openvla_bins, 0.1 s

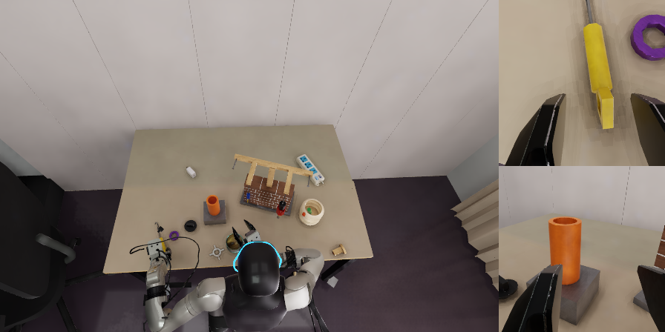R -39 243 1067, -56 -70 45, 83 -45 33, 53. L -373 365 1125, -24 -9 97, 94 -28 20, 45. Camera 1189, 3 -56 -83

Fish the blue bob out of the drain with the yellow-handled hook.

128 128 128 128 128 128 169 123 130 127 128 128 128 138
